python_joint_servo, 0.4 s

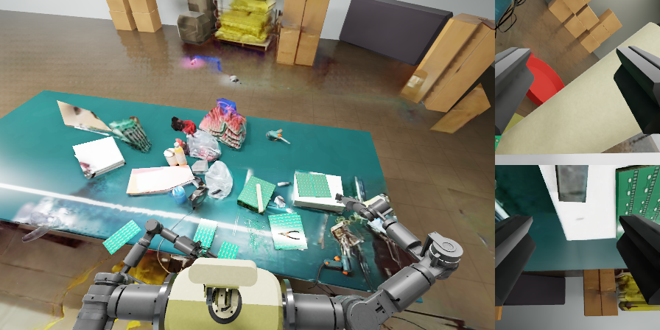R joints 13 31 -33 -78 66 33 -129, 611 -632 166, 71 -14 -69, 20 98 1, 54. L joints -92 -75 110 -103 -100 92 31, 209 108 158, -40 -91 -9, -62 20 76, 54. Camera -65 -49 1236, 64 1 -77, 5 -100 2
right.servo_j([0.234, 0.538, -0.568, -1.370, 1.144, 0.583, -2.250])
right.gripper.move(0.054)
left.servo_j([-1.610, -1.314, 1.923, -1.806, -1.747, 1.598, 0.533])
left.gripper.move(0.054)

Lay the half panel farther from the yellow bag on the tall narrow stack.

right.servo_j([0.230, 0.549, -0.569, -1.366, 1.152, 0.596, -2.254])
right.gripper.move(0.056)
left.servo_j([-1.306, -1.169, 1.758, -1.858, -1.927, 1.442, 0.569])
left.gripper.move(0.056)
